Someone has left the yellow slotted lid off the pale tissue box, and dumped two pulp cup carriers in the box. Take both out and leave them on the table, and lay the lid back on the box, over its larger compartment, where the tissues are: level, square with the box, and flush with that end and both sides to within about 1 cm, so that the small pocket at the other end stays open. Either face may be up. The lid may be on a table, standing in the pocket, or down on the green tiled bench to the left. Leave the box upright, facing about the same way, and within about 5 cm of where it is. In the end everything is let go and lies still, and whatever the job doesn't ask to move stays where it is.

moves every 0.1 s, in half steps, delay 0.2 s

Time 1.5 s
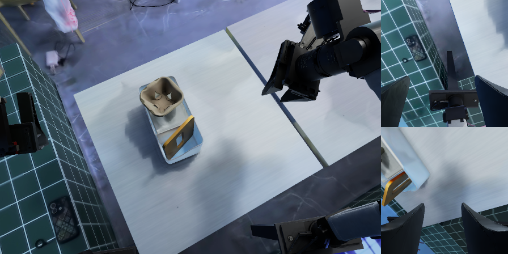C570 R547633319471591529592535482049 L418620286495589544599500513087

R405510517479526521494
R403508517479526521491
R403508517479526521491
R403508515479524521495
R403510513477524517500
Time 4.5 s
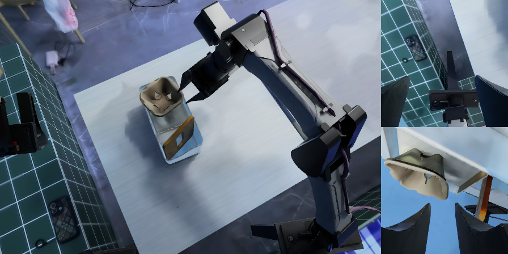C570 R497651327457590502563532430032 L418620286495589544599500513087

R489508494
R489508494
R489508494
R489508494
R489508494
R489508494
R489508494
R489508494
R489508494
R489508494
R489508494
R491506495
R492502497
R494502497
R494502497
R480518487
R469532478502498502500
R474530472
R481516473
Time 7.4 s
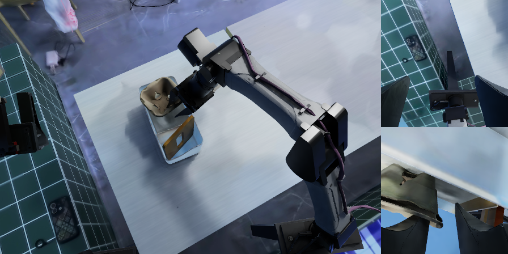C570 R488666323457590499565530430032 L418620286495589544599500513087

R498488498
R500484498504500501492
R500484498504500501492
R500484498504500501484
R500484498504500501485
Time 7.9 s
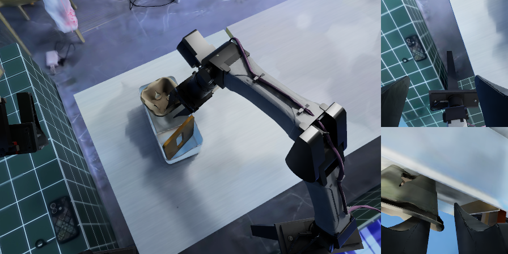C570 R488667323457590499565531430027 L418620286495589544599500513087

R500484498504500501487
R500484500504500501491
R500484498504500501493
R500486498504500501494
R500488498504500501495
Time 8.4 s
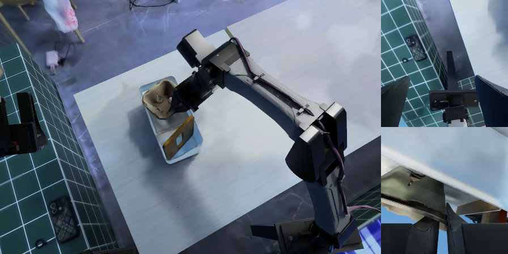C570 R488666323456590500565531430007 L418620286495589544599500513087

R503490496502500500495
R505492497502500498495
R505492495
R505492497
R505492497
R505492497
R503492496
R503492496
R505492497
R505492497
R505492497
R505492497
R505492497
R505492497
R505492497
R503492496
R502492498
R502492498
R502492498
R502492498
R502492498
R502492498
R502492498
R502492498
R502494498
R502494498
R502496498
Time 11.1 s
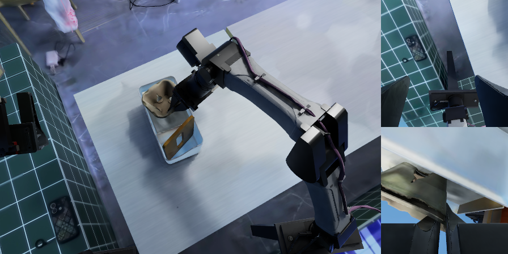C570 R487665323455589501564533431005 L418620286495589544599500513087

R502496498
R502496498
R504462499
R504430499
R503402508503504505496
R497392524509506509497
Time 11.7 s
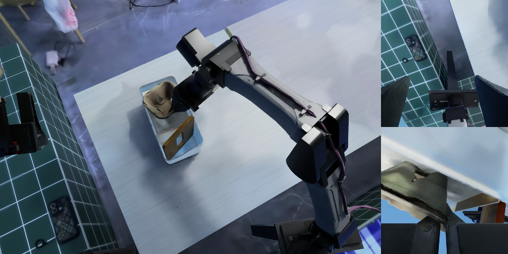C570 R489663322458591499565529430004 L418620286495589544599500513087

R524446534507514507497
R548500549505522505497
R574532549500528500497
R569508542502524502497
R564496537507524505497
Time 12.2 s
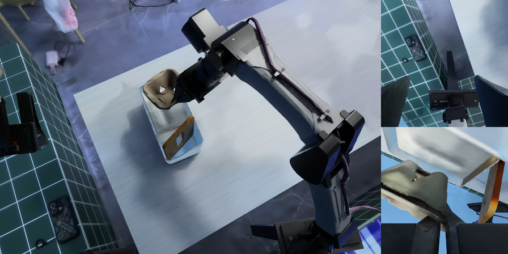C570 R492652323457590504561532428004 L418620286495589544599500513087

R560502534511522508497
R570522534507526507497
R560520532503522505497
R558528532504522503497
R554532534505520505497
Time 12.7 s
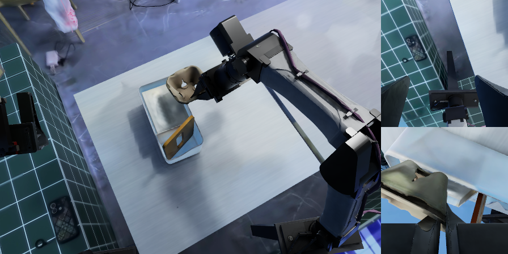C570 R505658330457589513549535421004 L418620286495589544599500513087

R564538533505522505497
R554526530505520505497
R551530527505518505497
R547538527507518505497
R551546527505520505497
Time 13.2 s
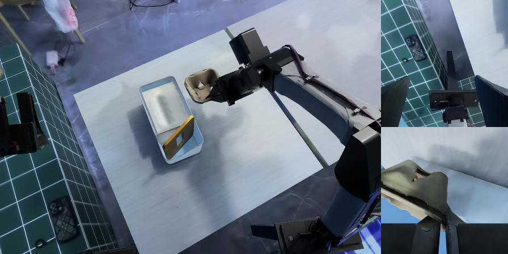C570 R515668334459589520539537416004 L418620286495589544599500513087

R542530520502516502497
R530526516502510502497
R518524519505506505497
R518530515503506505497
R519526511502506502497
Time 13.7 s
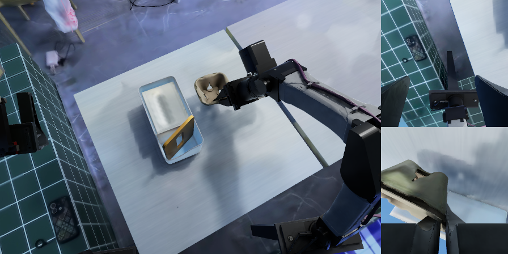C570 R521677336460588524533538414004 L418620286495589544599500513087

R515526510
R511526512
R511528512
R513530510
R513534508
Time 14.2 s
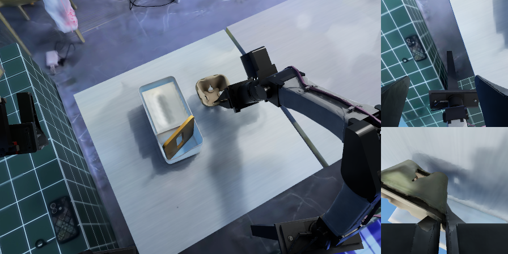C570 R522681337459587527531542415004 L418620286495589544599500513087

R513538508
R513542508494504499497
R513540508494504499497
R513534506494504499497
R513528508
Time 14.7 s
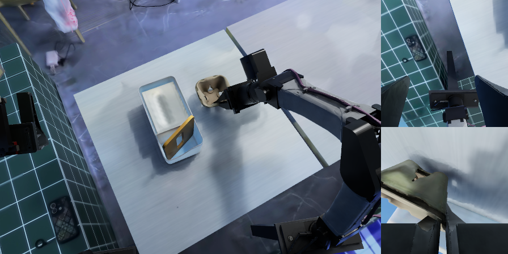C570 R522683337459587528531542415004 L418620286495589544599500513087

R513526508496504499539
R513526508496504499539
R513526508496504499527
R513526508
R511524508
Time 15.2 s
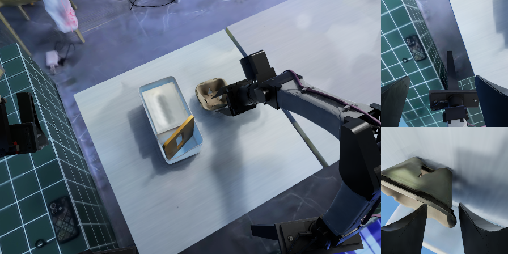C570 R522684337459587528531542415042 L418620286495589544599500513087

R511522506
R506514503
R504508503
R502506502
R502506502
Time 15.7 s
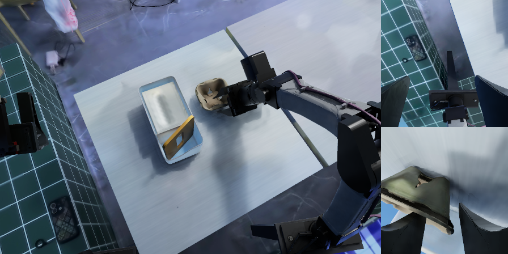C570 R523686338460587527530541414042 L418620286495589544599500513087

R502506502
R502506502
R502506502
R502506502
R502504502
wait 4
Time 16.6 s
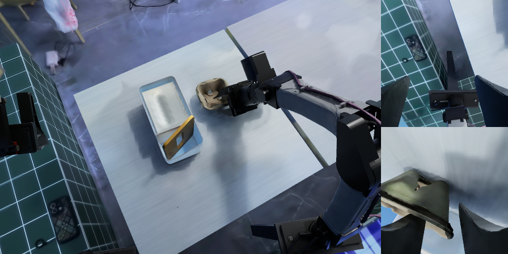C570 R524687339460588527529540413042 L418620286495589544599500513087

R507474493 L514514502493512507500
R516450488 L528528502484524516500
R526422487502500502506 L534538503479532521500
R525388497507498505506 L528538502479532523500
R518376504513496508500 L514534500483526524500
R517372523517494508522 L514532500483526524495
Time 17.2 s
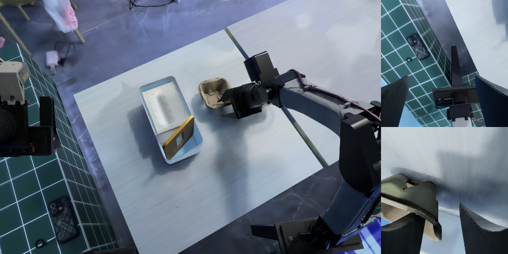C570 R528686335463591521529533410045 L424624286496592539600505500087

R520372531517494506522 L520530503485526524495
R522380533517494506513 L520526505485526522500
R524376534519492507518 L524530505485528520500
R526374530519492507518 L529532506485530520500
R521382527519492507510 L527528506487528518500
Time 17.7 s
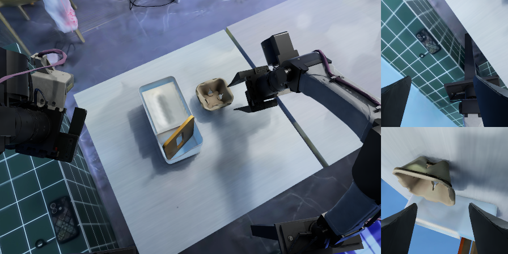C570 R534671338463591521527532409072 L430630286491595530597515480083

R519390525519492507500 L535530507487530520500
R518396519515492506500 L542534506485536524500
R510416514515492506500 L552538505482542526494
R501440510515492506500 L552540503482542526494
R494460499510492503500 L553538499486542526495
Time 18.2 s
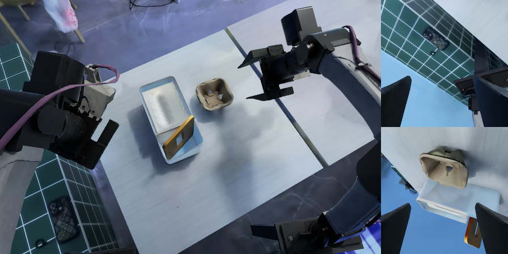C570 R540657343462590523527535410086 L440636286487597523588521457082

R494464499510494503500 L553536497488544527500
R494464499510494503500 L555534497488544527500
R494464501510494503500 L557534496488544527500
R494464501510494503500 L557534494488544527500
R494464501510496503500 L558534492488544527500
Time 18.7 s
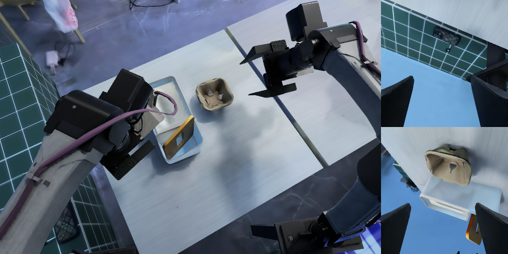C570 R541655343461589524528536411086 L453643284481597517569526432076

R494464501510496503500 L554532489490544527495
R494464501510496503500 L552532487490546529495
R494464501510496503500 L550530487492546529500
R494464501510496503500 L550530487492546529500
R496466499510496503500 L551528485492546529500
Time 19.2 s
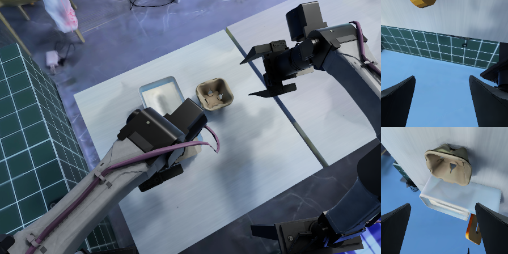C570 R541655343461589524528536411086 L468650280471594516537527411072

R496472497508496503500 L551528485492546529500
R497476495506496501500 L548526486494546527495
R498478498 L546522490496546528495
R498478498 L541520494496548528500
R498482498 L541518498498548530500
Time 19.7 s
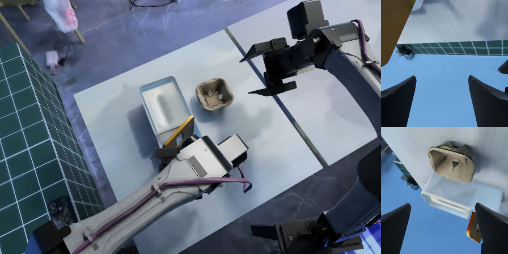C570 R540653344460588525529538412086 L480656276463591521504524403069

R499484496 L542516502498548530500
R499484496 L544514506498548530500
R499484496 L540506518498548530500
R499484496 L539498528500548530500
R499484496 L533490539502548531500
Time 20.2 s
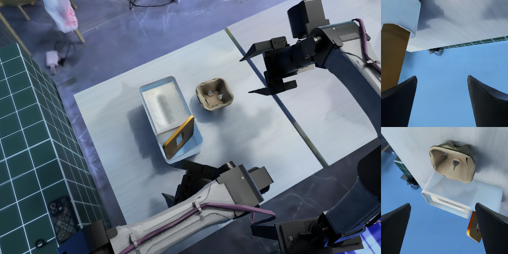C570 R540653344460588526529539413086 L488661273456585528474518405067

R498484498 L530486545502548531500
R498486498 L520480559502542531500
R500492500 L513474566502536529500
L507472566502530527500
L503476555503520521500
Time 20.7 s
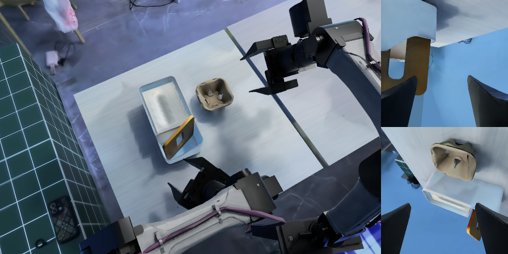C570 R540651344460588527529540413086 L494662278451577540445508417067

L499484548504514517500
L498490542504512513500
L499494538505510511500
L499496536505508509500
L499500534503506506500
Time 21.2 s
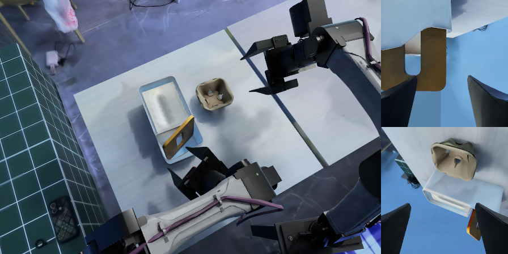C570 R540651344460588527529540413086 L493660286447572545436501423067

L499502534503506506500
L500502532503506506500
L500500528503506506500
L499500522503504506500
L500498518503502506500
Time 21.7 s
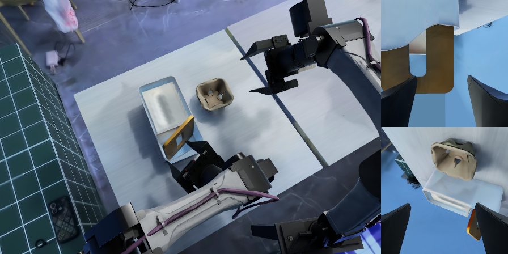C570 R540651343460588527529540413086 L493660290447571546434500425067

L500498516503502505500
L504500515
L504498515
L502496514
L502496514
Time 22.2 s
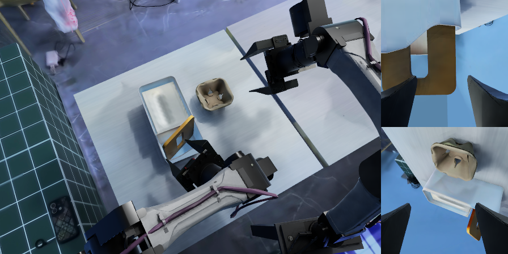C570 R540651343460588527529540413086 L493660291446571546433499425067

L502498514
L502498514
L502496514
L502496514
L502496514
L502498514
L502498514
L502496514
L502496514
L502496514
L502498514
L502498514
L502496514
L502496514
L502496514
L502498514
L502498514
L502496514
L489504519
L478512527506502503500
L466516528505502505500
L464508525503504506500
L473492521506504503500
L479486519506504501500
L483484518506504501500
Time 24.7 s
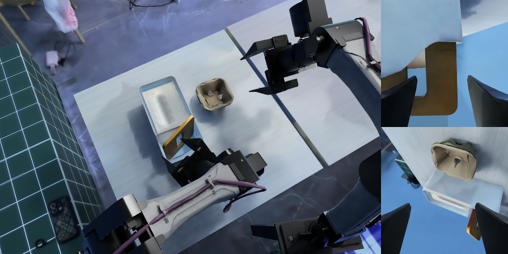C570 R540651343460588527529540413086 L489667294446570546434498425067

L483488518506502501500
L484490516506502501500
L484490516506502501500
L484488516506502501500
L486484514506502499500
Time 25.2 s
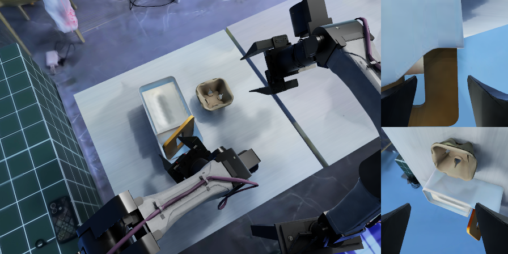C570 R540651343460588527529540413086 L487669296446570547433497426067

L488484513
L490484511
L491484509
L493484509
L493484509
